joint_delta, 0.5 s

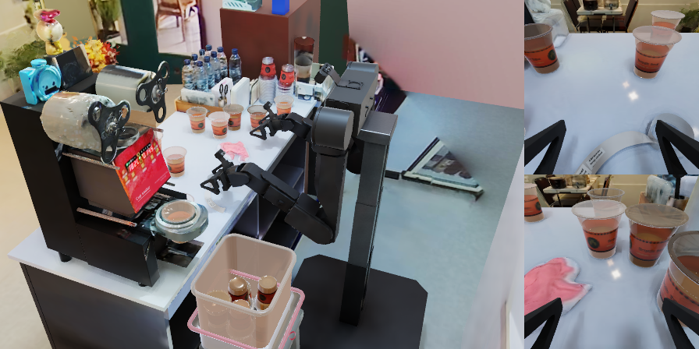R joints 2 5 -1 -114 -6 -1 43, 437 -225 65, 93 1 -37, 1 -100 -1, 99. L joints -1 -5 1 117 4 1 -47, 438 224 86, 93 0 -37, 0 -100 -1, 90. Camera -297 1525 1118, 31 -76 -56, -93 -38 0

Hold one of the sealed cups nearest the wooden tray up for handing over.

R518504494476494501504500 L578489509590510505365483
